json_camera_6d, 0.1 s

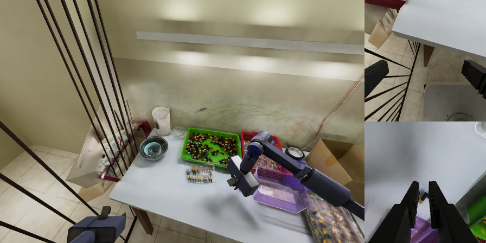R 257 312 716, -1 75 66, -31 -63 71, 10. L -282 386 606, 0 21 98, 100 -2 0, 82. Base. Camera 766, 1 -75 -66
{"right": {"position": [0.257, 0.312, 0.716], "rotation": [-0.950, 0.197, -0.244, -0.313, -0.629, 0.711], "gripper": 0.010}, "left": {"position": [-0.282, 0.386, 0.606], "rotation": [-0.017, -0.977, 0.214, 1.000, -0.017, -0.001], "gripper": 0.082}, "base": [0.000, 0.000, 0.000]}

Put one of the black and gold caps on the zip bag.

{"right": {"position": [0.257, 0.312, 0.716], "rotation": [-0.949, 0.198, -0.244, -0.314, -0.629, 0.712], "gripper": 0.050}, "left": {"position": [-0.282, 0.386, 0.606], "rotation": [-0.016, -0.977, 0.214, 1.000, -0.017, -0.001], "gripper": 0.082}, "base": [0.000, 0.000, 0.000]}
